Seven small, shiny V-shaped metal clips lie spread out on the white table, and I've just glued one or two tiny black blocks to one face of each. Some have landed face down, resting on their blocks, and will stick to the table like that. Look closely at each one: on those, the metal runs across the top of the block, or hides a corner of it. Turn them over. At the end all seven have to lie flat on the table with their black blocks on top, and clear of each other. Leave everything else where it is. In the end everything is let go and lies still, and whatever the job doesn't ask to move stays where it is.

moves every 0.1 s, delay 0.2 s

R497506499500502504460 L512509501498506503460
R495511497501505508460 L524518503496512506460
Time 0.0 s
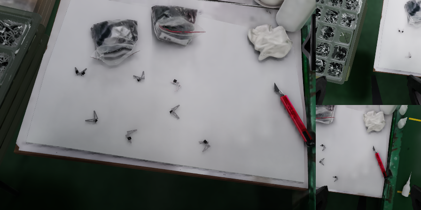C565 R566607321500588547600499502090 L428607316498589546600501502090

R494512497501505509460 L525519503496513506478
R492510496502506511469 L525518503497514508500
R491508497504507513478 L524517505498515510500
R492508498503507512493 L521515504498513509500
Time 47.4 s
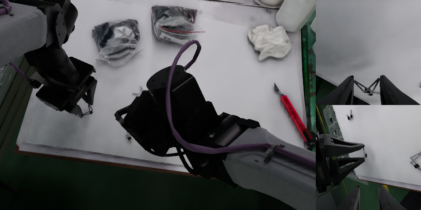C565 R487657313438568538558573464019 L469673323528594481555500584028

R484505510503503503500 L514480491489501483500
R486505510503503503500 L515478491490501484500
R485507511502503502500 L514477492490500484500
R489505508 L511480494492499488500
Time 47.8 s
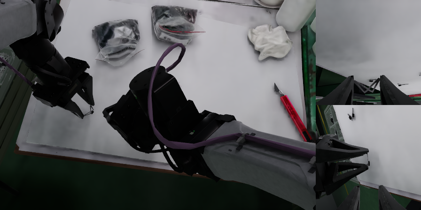C565 R481660316437567540557574464019 L470671322543586471556501583028

R491504507 L509482494494499491500
R492503506 L508484495496499494500
R492506506 L507485497497499495500
R492507505 L506486498497499496500
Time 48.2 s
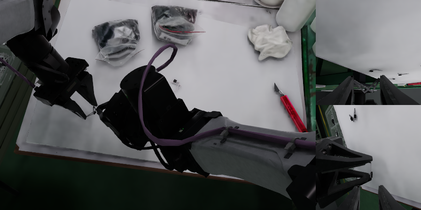C565 R478662318437566541556575465019 L472670321550580466556501583028

R493507505 L505487498497499496500
R492506505 L504489499497499497500
R494505504 L503493498
R496503502 L502496498
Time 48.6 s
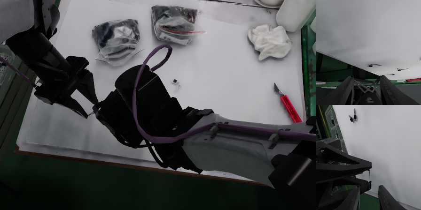C565 R476664320437566541556575464019 L473667321552578465556500583028

R498502501
R498502501
R499502500
R499502500
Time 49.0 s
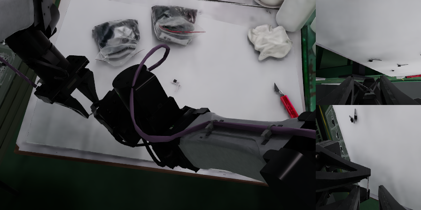C565 R475665320437566541556575465019 L473666320553576463555501583028

R499502500
R500503500
R501503500
R501502499
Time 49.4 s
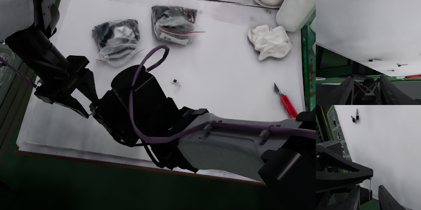C565 R475664320437565542555576465019 L473666320553576463555501583028

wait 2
R501502499
R501501499
R501501497500499500495
R501500496500499500495
R501500496499499500494
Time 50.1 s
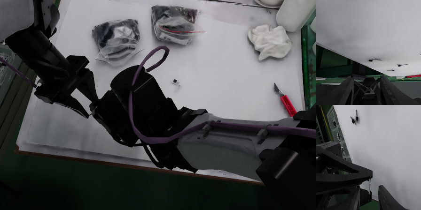C565 R475665321437565542554576464019 L473666320553576463555501583028

R501500496499499499494
R502500497499500499495
R502500497499500499495
R502500497499500500495
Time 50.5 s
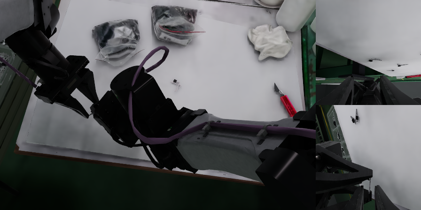C565 R474665320437565542554576464010 L473666320553576464555501583028

R502500497499500500495
R501499498
R501499498
R501499498
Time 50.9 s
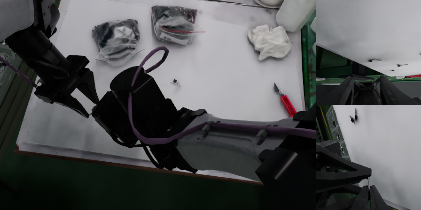C565 R475665320437565542555576464002 L473666320553577464556501583028

R501500498500499500507
R501500498
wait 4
L498500501501500501514
L498500502501500501512
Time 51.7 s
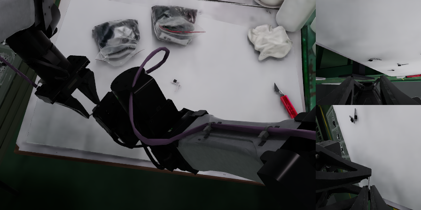C565 R475665320437565542555576464002 L474666320553576463556501583028

L494494504501500500507
R499498502 L491487505
R499498502516485490500 L486484507501499502500
R499498502531470481500 L483485504501500505500
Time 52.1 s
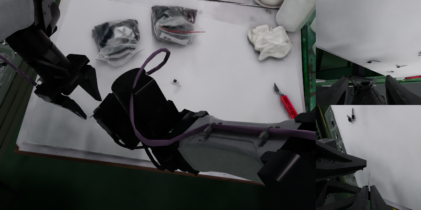C565 R475665319438566542555575464002 L473666322552578465555500583041

R499497502543458473500 L482487502501501507500
R498497502549451469500 L482487502501502507500
R499497502553448467500 L480484501503502507500
R498497502554446466500 L479483499504502507500
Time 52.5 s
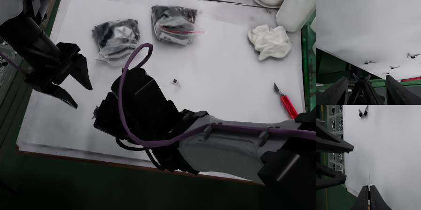C565 R475665319438566542573569500002 L468663326549581469554499584041

R498497503555446466500 L479482494505503507500
R498497503556445466500 L479478492507504506500
R498496503556445466500 L480476488509505505500
R498496503556445466500 L480477484509506504500
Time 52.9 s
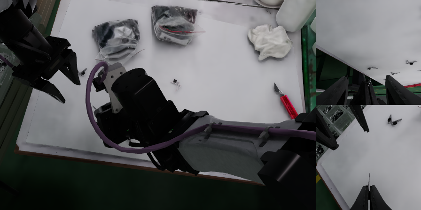C565 R475666319437566542571527564002 L462661328543586472554500584041

R498496503556445466500 L481481479508506503500
R498496503556445466500 L482483479508507503500
R498496503556445466500 L482484479509507502500
R498496503556445466500 L482484481510508502500
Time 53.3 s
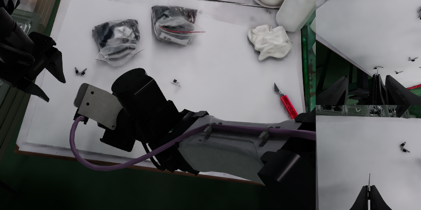C565 R475666318437565541518461590002 L455655324538590479557495582041

R496502504542456471500 L482484482511508503500
R495509504529467476500 L483484483511508503500
R493515505518476480500 L483485482510508503500
R492521506512481481500 L483486482510508503500
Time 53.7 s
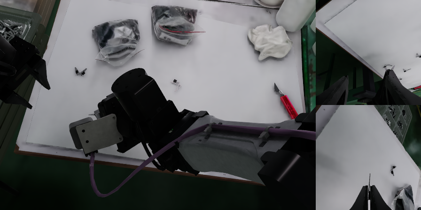C565 R475666318437566540468430564002 L450652320535592484561491579041

R495520503507488486500 L488490487508507502500
R497521501504491488500 L490491487507507502500
R498520501503493490500 L491491488507506502500
R496521503502493491500 L490492487506506502500
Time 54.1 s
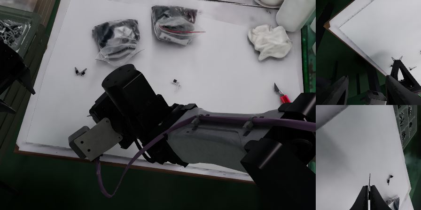C565 R474670320440570538447429547002 L445648316532594490564486575041

R497517503501495493500 L493492490506505501500
R497513502501498495500 L495493491505505501500
R497510502 L496494490504505501500
R497510502 L495494489504505501500
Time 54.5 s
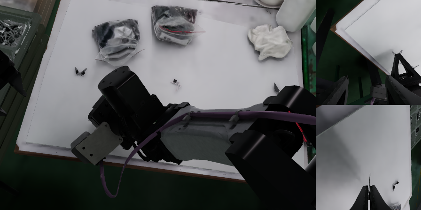C565 R474674320443574536439432541002 L443646314531595494567483573041

R497511502 L494493489505504501500
R497511503 L494493488504504501500
R497509503 L496494489504504501500
R496508503 L498495491503504501500
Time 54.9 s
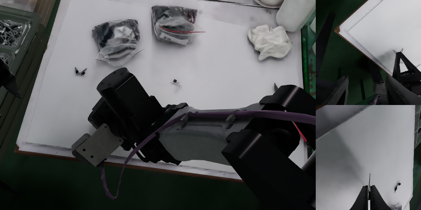C565 R474675319444574536437433540002 L441645313530595496568482571041

R496507503 L500497492501503501500
R496507502 L501498493501503500500
R497507502 L501498493
R497507502 L501498493
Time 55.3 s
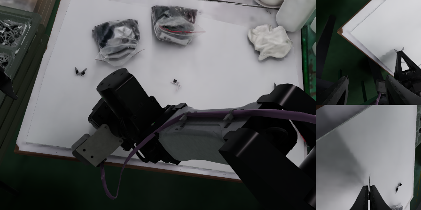C565 R474675319444574536437433540002 L440644312529596498569481570041

R497505502 L501498494
R497501503 L501498496
R498500501 L500499498
R500500501
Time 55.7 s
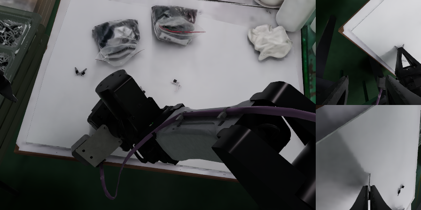C565 R473677320444575536437434540002 L440644311528596498571480568041

R500501500
hold
R501500500499500500514
R501500499499500500509
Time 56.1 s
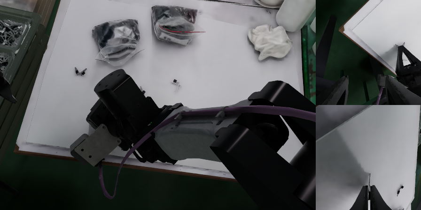C565 R473677320444575536437433540002 L440644310528596498571480568041

R503500498498500498500
R506499496496500495500
R509497494494500492500
R512496492493500490500
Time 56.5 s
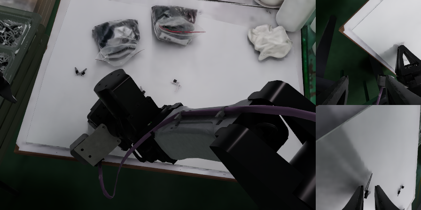C565 R473677320445575536437434541011 L440644310528596498571480568041

R526482487491506493500
R539468483489512498500
R549464485490515500500
R554472488490517499500
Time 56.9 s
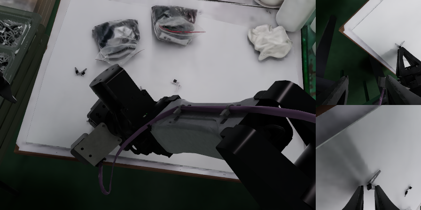C565 R476675318451581532434442547011 L440644310528596498571480568041

R555488489488516497500
R555497486487514496500
R555496485488514496500
R552492486489513497500
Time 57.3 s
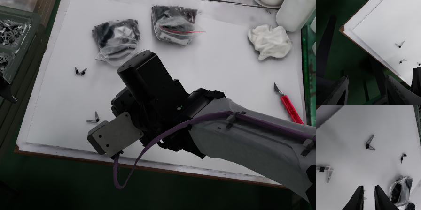C565 R489664318454582535444443560011 L440644310528596498571480568041

R550490486490513498500
R550491486490513498500
R550493484490512498500
R549494483489512498500
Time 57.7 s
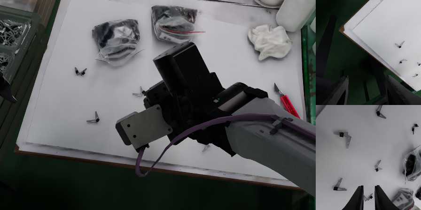C565 R503659318462585537453448571011 L440644310528596498571480568041

R549494482489512499500
R547494482490512499500
R546491483491512499500
R544489483492511500500
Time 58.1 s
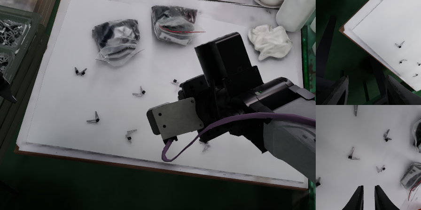C565 R519655318469587537465453581011 L440644310528596498571480568041

R543488485492510500500
R542485487494510500500
R540483488495509500500
R536484487495508501500
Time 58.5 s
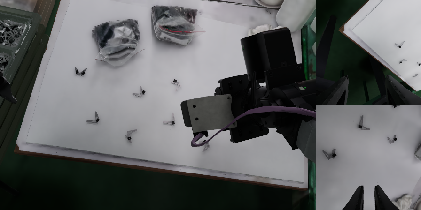C565 R534652316476590536479459589011 L440644310528596498571480568041

R525488488496505501500
R519490488496503501500
R516491488497502501500
R517490490498503501500
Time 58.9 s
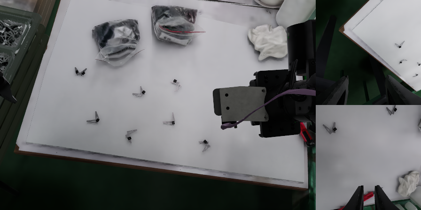C565 R546648316482591536490462592011 L440644310528596498571480568041

R514490491499502502500
R510491492499501502500
R508492492499500502500
R507492493499500502500
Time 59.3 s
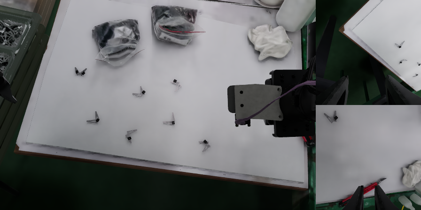C565 R551647315484592535495464593011 L440644310528596498571480568041

R506493493499500502500
R506493493499500502500
R505494492499500501500
R503495493
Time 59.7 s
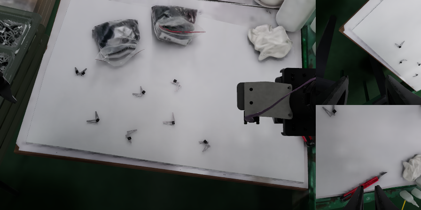C565 R555645315485592536498464593011 L440644310528596498571480568041

R500497493
R499497493
R499497494
R499497494
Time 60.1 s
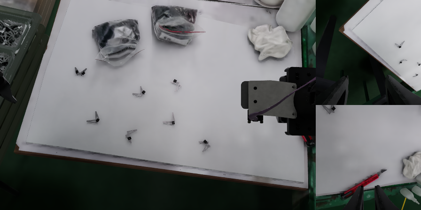C565 R556645314486592536499464593011 L440644310528596498571480568041

R499497494
R499497495
R499497496
R499497498
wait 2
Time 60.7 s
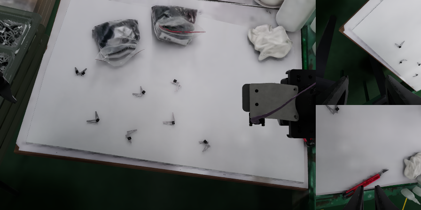C565 R556644313485592535498464593011 L440644310528596498571480568041

hold
hold
hold
hold
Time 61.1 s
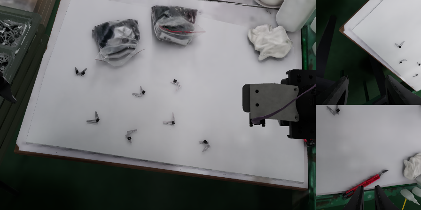C565 R556644313484592535498464593011 L440644310528596498571480568041

hold
hold
hold
hold
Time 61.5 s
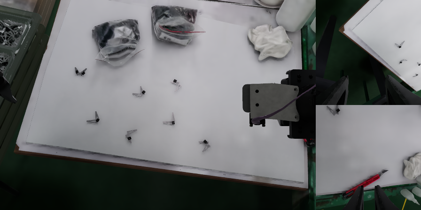C565 R556644313484592535498464593011 L440644310528596498571480568041

hold
hold
hold
hold
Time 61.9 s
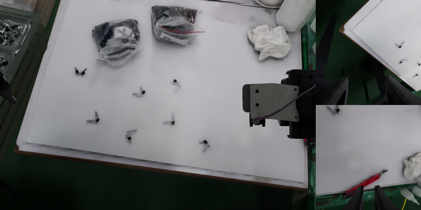C565 R556644313484592535498464593011 L440644310528596498571480568041

done
